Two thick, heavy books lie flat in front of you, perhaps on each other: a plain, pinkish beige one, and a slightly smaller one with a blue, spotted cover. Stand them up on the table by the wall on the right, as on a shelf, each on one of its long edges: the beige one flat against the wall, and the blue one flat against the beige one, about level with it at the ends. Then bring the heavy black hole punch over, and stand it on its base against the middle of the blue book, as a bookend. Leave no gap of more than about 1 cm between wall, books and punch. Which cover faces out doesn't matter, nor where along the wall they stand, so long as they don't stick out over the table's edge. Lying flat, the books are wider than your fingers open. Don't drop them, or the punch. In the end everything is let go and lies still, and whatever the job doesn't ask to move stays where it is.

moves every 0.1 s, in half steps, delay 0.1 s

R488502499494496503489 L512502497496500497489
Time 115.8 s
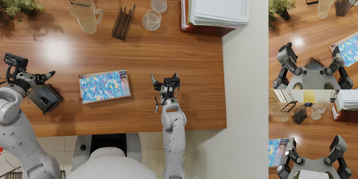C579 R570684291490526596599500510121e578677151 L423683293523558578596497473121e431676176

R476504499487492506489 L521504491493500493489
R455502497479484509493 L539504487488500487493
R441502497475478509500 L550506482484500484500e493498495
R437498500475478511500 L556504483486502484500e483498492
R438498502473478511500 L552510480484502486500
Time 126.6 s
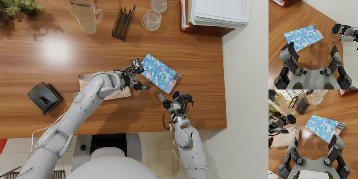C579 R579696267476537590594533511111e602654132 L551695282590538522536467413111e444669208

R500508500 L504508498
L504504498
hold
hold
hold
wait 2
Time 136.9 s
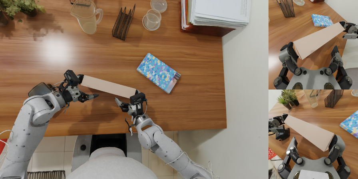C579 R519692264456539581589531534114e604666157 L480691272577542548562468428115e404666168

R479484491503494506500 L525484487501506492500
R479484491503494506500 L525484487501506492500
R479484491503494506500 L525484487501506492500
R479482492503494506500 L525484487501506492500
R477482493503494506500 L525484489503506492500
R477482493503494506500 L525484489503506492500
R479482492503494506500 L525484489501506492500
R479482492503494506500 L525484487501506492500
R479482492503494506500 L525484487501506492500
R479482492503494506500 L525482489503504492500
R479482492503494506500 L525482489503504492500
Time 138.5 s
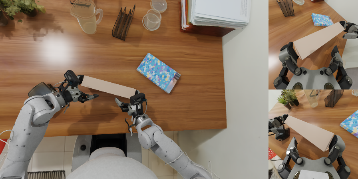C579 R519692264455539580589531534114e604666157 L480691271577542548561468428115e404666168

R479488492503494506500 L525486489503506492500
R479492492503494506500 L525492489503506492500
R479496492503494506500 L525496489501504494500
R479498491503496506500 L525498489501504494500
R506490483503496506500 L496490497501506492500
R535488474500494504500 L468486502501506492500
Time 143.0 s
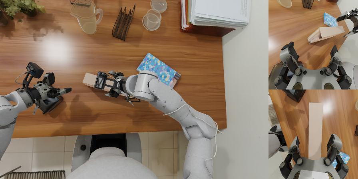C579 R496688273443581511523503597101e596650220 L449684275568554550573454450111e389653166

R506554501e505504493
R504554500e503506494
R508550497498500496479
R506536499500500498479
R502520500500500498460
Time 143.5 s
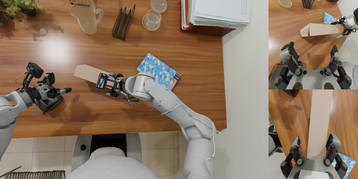C579 R497698274443582511523503597082e596652218 L449684275568554550573454450111e389653166

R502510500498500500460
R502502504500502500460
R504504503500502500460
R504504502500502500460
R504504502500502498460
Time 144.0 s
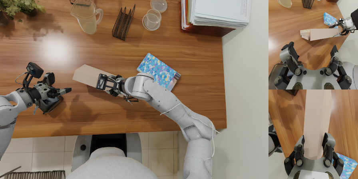C579 R497699273443581510522504597065e596652218 L449684275568554550573454450111e389653166

R504494502
R504484502
R502456502
R498430502500500502460
R497444504502500504460
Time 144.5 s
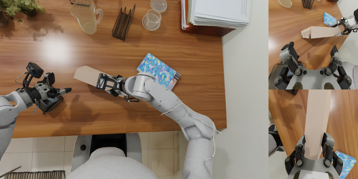C579 R497693273444583509523505597047e596651219 L449684275568554550573454450111e389653166

R500500500500500500460
R500500500500500500472
R498492500500500502486
R498488502
R500496502
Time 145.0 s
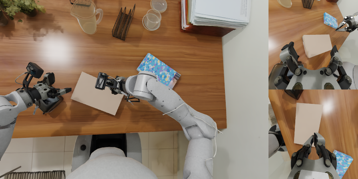C579 R497691273443582509523504597000e597650220 L449684275568554550573454450111e389653167

R500496502
R500496502
R504498502498508502540 L504504502498502500500
R506502499495514505540 L506506503496504500500
R509508493491524509540 L511510505492506501500
R513510488487532512540 L511512507490508503500
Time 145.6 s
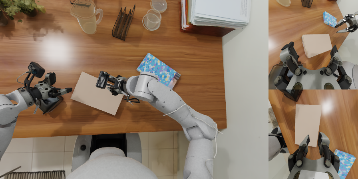C579 R497690273441580513533509594042e598651217 L450685275569555547572452450111e389653169

R516512486487532512540 L513514508490510503500
R517512488487532512540 L513514510490510503500
R516514486485532512538 L513514510490508503500
R516514486485532512524 L513512510490508503500
R516512486487534512510 L513512508488508501500
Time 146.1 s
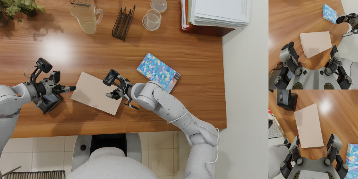C579 R502693271438575522558524578108e603655208 L454689276570561536570450449111e389654178

R514512486487534512500 L513512510490508501500
R514512484488532514500 L515512510490508501500
R514514486488532514500 L515512508490510501500
R516514486485532512500 L515512510490510501500
R514512486485532512500 L515512510490508503500
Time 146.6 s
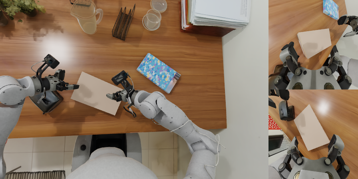C579 R506696268438571533575539554109e606659198 L457693278572566524567446449111e391655187

R514512486487532512500 L515510510490508503500
R514514484485532512500 L515510510490508501500
R514514484485532512500 L515512510490508501500e501486542
R514512486488534514500 L515512508490510501500e497480543
R505506489491520509500e488520465 L505508505494506503500
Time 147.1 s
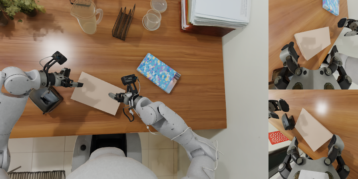C579 R510698266443569544582552524109e606664188 L462696279572568512564442449111e393655196

R503506490491516507500e484520470 L503506506496504502500
R505504493493520509500 L507508505494506503500
R505506491493520509500 L509508507494506501500e499484528
R507508489491520507500 L509506507494506501500e495478529
R507506491491520509500 L503510506494506503500
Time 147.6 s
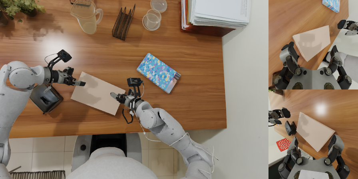C579 R513700264447569549581558506109e603668180 L464699281571570506562440449111e394652202

R505506489491520509500 L505508505494506503500
R503506492493514507500e476518469 L506504503
R497502494497504504500e482512482 L504500503e493486511
Le489484507
L492500501
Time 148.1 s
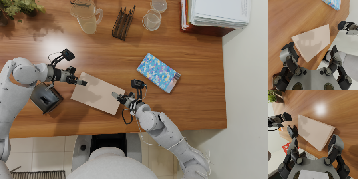C579 R513701263448569551578562496109e600670175 L465700281571570502561440449111e395650206

L494498501
L496498502
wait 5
R498514502 L500516500
R496530502 L500530500
R494554501 L505554495
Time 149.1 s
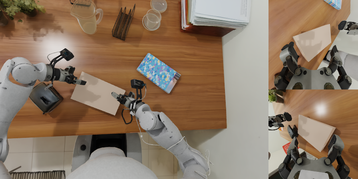C579 R513703263448568551578562497109e599671174 L464702282571571503562440449111e394650207

R490566499 L511566493
R494548497e478512483 L509548491
R494540497e478512483 L509538495e507502505
R492538501 L508540497e509504507
R496542500 L507540493
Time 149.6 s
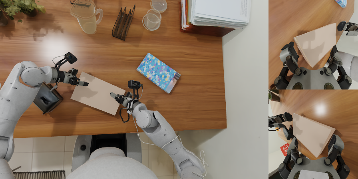C579 R511715264448568551578562497109e595673171 L465714281571571502562440449111e397652207

R496534500 L508530497
R490518501 L513520492
R484506504 L517510492
R483500506 L519504492
R487500506 L519500492
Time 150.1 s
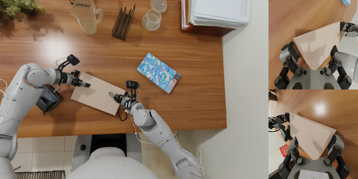C579 R509719264448569551578562496109e592675171 L468718280571571502562440449111e399654207

R487500506 L517502490
R487498506 L515502492
R482498504e482508500 L519502490
R480498502e480508500 L523502487
R482496500 L523500487
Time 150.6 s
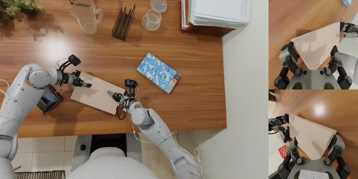C579 R509720266450570551579561495112e590676172 L469718280570572504563441450112e399654207

R500500500500500500500 L500500500500500500500
R500500500 L500500500
R507500495
R505500495 L504500498
R501500494 L507500495
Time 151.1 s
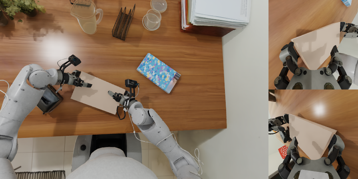C579 R509720266450570551579561495111e590676172 L469718280570572504563441450112e399654207

R493498493500500504500 L513500490498504496500
R489500493 L515502488498504496500
R489500495 L517502488
R488500497 L519502488
R488500497 L519502488
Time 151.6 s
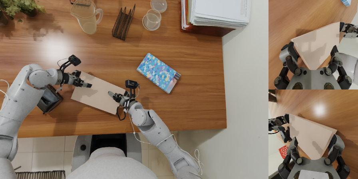C579 R509720265450569552579561495111e590676170 L469718280570572503563441450112e398654206

R487500495 L517502488
R487500495 L517502488
R489500495 L517502488
R489500495 L517502488
R489500495 L517502488
R489500495 L517502488
R489500495 L517502488
R485480492508498499500 L518484482507504493500
R480462488518496496500 L517464478515504490500
R477440481522496495500 L515444472521502487500
R479430476522496495500 L517434472522502485500
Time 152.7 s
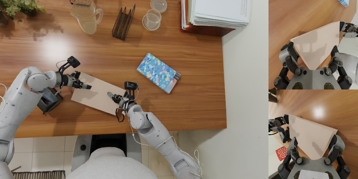C579 R508715264453567558582557500112e591675169 L468713278572569510561444445113e394652201

R483426474524494495500 L518432468521502487500
R489424475524494495500e509494475 L522430465521502487500
R493424479524494495500e507494473 L526430469523502487500
R496426482522494497500 L529434470521502487500
R501432490522494497500 L532438478521502487500e490496465
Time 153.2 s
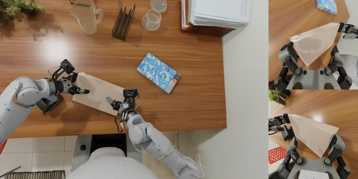C579 R509699260457558569586550512113e595673164 L470697273576560524559451436114e385648190

R503438496524494495500 L534442482521502487500e496502468
R508448501524494495500e512490482 L539450489523502487500
R509456505524494495500e509492477 L540458495523502487500
R509472507522494495500 L538472495521504487500
R507480509522494495500 L536480496521504487500
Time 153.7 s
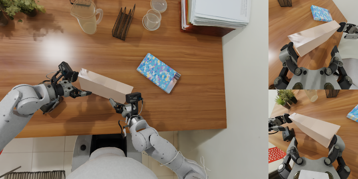C579 R514690261458547578589540523113e599670161 L474689274579550536557461428114e384648184

R503486506516496498500 L531484492513504488500
R498490502516498498500 L527490489513504488500
R496492500522496495500 L525492491521504487500
R490500497514494498500 L521500489513504490500
R487506494504496502500e495502489 L519502488503504494500
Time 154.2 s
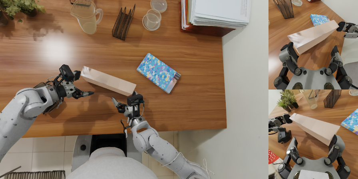C579 R516690263460539583590532529113e601669158 L476689274581541542555468423114e386650182

R487502495e491504489 L519500490501504494500
R490500497 L521498487501504494500
R489500495 L520496485500506496500
R489500493 L520496485500506496500
R489500495 L520496485500506496500
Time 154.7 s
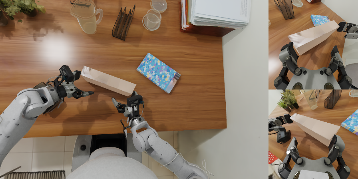C579 R516690263460537584590532529113e601668157 L476690275581540542555468423114e386651181

R489500495 L520496483500506496500
R489500495 L520496483500506496500
R489500493 L520496483500506496500
R489500493 L520496483500506496500
R489500495 L520496483500504496500
R508500487 L499496492500504496500
R530500480 L478496499500506496500
R535474488488492503500 L457490509
R530450498476486505500 L439486526
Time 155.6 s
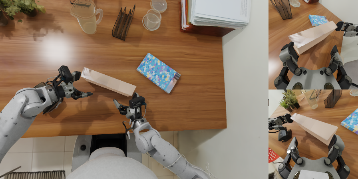C579 R519690260456541580588536530111e604666157 L472689275584538539552466421111e385649181

R518430514475484507500 L434480524
R513432521475484507500 L434482520
R501450526488478497490 L441486513492490503500
R493468529502472486490 L447490509484484504500
R483488526506470481493 L455494497479482507500
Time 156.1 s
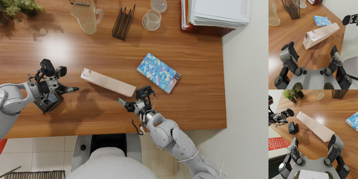C579 R520678263442554561581542540102e610663169 L457684279581541542557463427111e379641181

R475496525506468479500 L459496495477478507500
R471502528506468479500 L462494488475476507500
R467500530506468481500 L462496486475476507500
R465502528506468481500 L480498488486488504500e490478487
R465502530506468481500 L495502493e501502492
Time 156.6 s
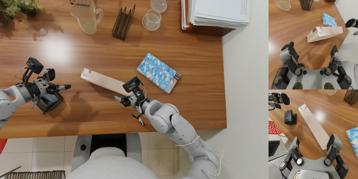C579 R512680268437563545572526565100e608662188 L448683278570553547571454447111e374630178

R465502528504468481500
R465502528504468481500
R463502527504468481500
R463502527504468481500
R476498517503482492500
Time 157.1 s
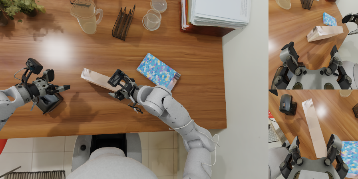C579 R503682274438574528553513584100e600660205 L448683278570553547571453448111e374630177

R480498517503484492500
R479504513503480488500
R476500515503480490500e486468550
R485500508501488494500e500468534
R493500511501492494500
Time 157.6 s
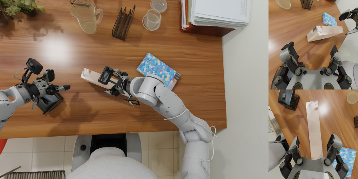C579 R498682276441578520541507591100e595656215 L448683278570553547571453447111e374630177

R493502509501490494500
R487502510501488494500
R487502508501488494500e494470531
R487502508501490494500e498464531
R493502511501490492500
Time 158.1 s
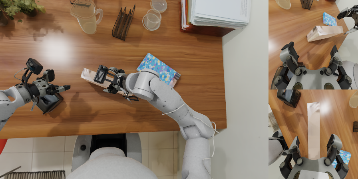C579 R495683278443581516532504595100e593651221 L448683278570553547571453447111e374630177

R497500506502494496500
R496498502
hold
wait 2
R497528494500502500500
R497558490
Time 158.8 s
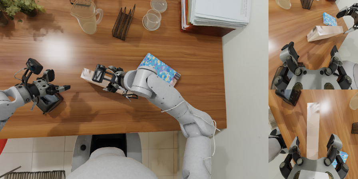C579 R494684280444581516530502595100e593650222 L448683278570553547571453447111e374630177

R498578486
R503576494
R503550496
R504532498498502498480
R502524500498502500480
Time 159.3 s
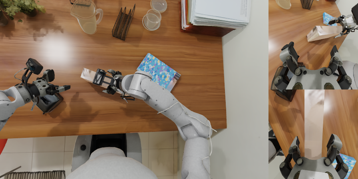C579 R494697278444582516531503595093e593653219 L448683278570553547571453447111e374630177

R502518498498500500460
R502510498500500500460
R502504500500500500460
R502504498498500498460
R502504498498500498460
